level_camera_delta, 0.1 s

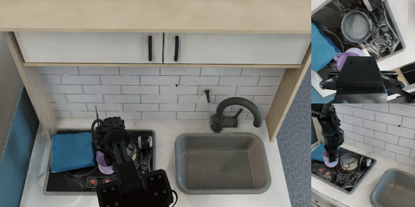R -93 804 441, -7 100 3, 87 8 -49, 6. Camera 945, 0 79 61, 100 0 0

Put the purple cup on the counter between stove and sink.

R500496501502500499494
